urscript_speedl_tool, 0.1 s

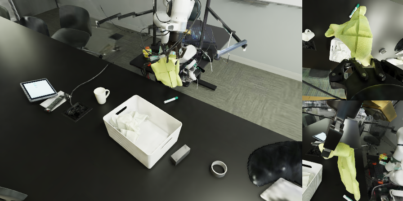R 115 622 970, -12 95 -29, 92 0 -39, 47. Camera 1061, 0 69 72, 100 0 0

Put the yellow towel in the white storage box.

speedl(in_tool([-0.176, -0.011, -0.012, 0.03, -0.17, 1.23]), a=5)
rq_move(235)
